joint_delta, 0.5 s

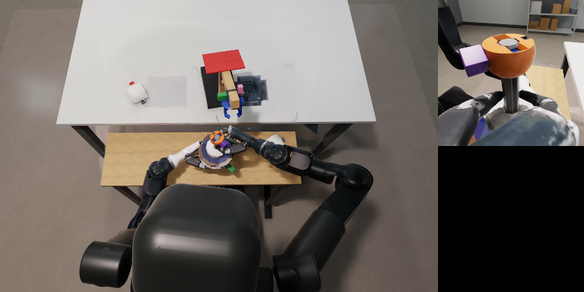R joints -58 -47 78 -14 53 6 -13, 390 -15 157, -30 90 -32, 95 32 0, 17, tips -2 93 167, 6 135 172, -6 102 117, -26 105 118, -44 107 116. L joints -17 3 -3 17 9 -7 -44, 396 -8 28, -19 -98 -6, 98 -19 2, 68, tips -6 64 181, -5 149 188, 9 98 122, 27 101 123, 45 104 119. Camera 12 -37 1085, 37 1 -93, 4 -100 0

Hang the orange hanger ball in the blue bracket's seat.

R500500499504501496507483t500500500i500500500r500500500l500500500 L491508499496491508483454t500500500i500500500
